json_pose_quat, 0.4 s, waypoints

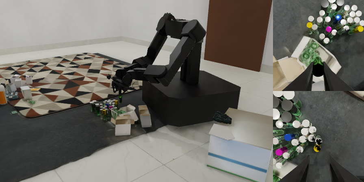R 428 -225 162, 20 -20 -96, -70 -72 0, 36. L 449 -21 207, 34 -25 -91, -62 -78 -1, 18. Camera 954 1681 879, -33 -88 -34, -94 35 0
{"right": {"position": [0.428, -0.225, 0.162], "rotation": [0.055, 0.917, -0.372, 0.133], "gripper": 0.036}, "left": {"position": [0.449, -0.021, 0.207], "rotation": [0.065, 0.921, -0.323, 0.205], "gripper": 0.018}}

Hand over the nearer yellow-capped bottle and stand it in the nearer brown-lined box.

{"right": {"position": [0.424, -0.217, 0.132], "rotation": [0.053, 0.916, -0.380, 0.123], "gripper": 0.037}, "left": {"position": [0.464, 0.038, 0.214], "rotation": [0.053, 0.941, -0.257, 0.212], "gripper": 0.005}}
